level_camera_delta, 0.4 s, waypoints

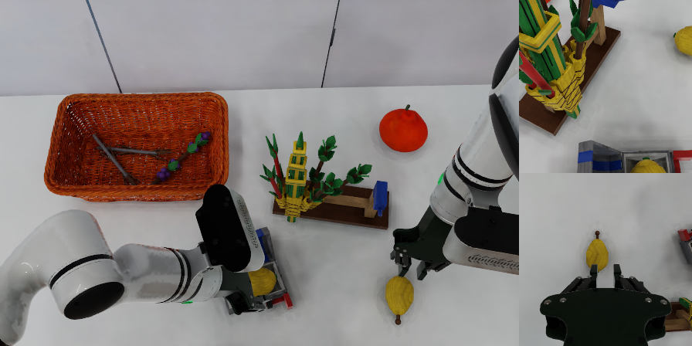R 209 638 217, -11 97 -20, -98 -8 17, 18. L -7 685 215, 45 86 24, 33 9 -94, 50. Camera 764, 0 87 50, 100 0 0

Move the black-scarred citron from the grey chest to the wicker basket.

R500500500500500500499 L496533510499499500501
